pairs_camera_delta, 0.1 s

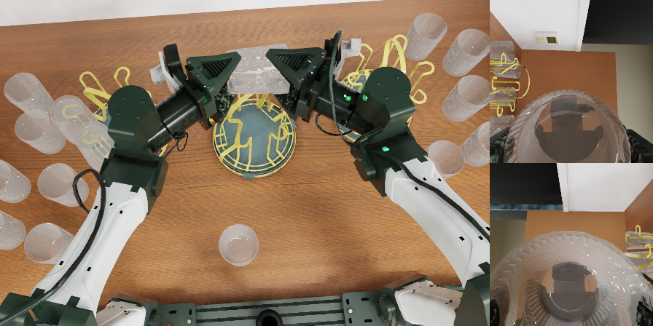R 45 -149 656, -86 -48 19, 2 34 94, 77. L -17 -145 654, 77 -60 20, -3 -34 -94, 73. Camera 903, -2 -34 -94

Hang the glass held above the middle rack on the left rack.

R: position x=+0 y=+0 z=+0 rotation rx=+0.1 ry=+0.0 rz=+0.0 grip=-41 | L: position x=+0 y=+0 z=+0 rotation rx=-0.1 ry=+0.0 rz=+0.0 grip=-41
